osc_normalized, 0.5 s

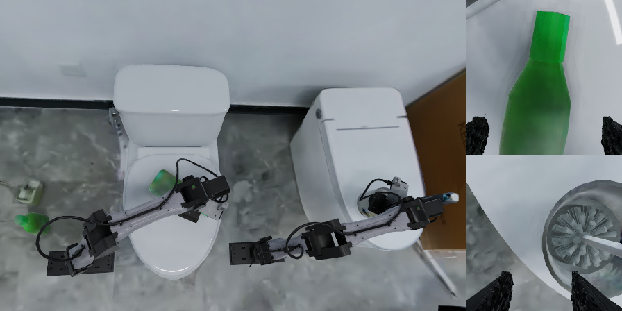R 145 -690 632, 37 -22 -90, -41 -91 5, 43. L 173 -69 547, 9 -6 -99, -91 41 -11, 80. Camera -2 -6 1591, 30 -18 -93, -5 -98 18

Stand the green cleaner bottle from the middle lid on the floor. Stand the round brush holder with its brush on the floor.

[0.002, 0.000, 0.001, 0.000, 0.000, 0.000, 0.08, -0.041, -0.074, -0.055, 0.016, 0.003, -0.091, -0.69]
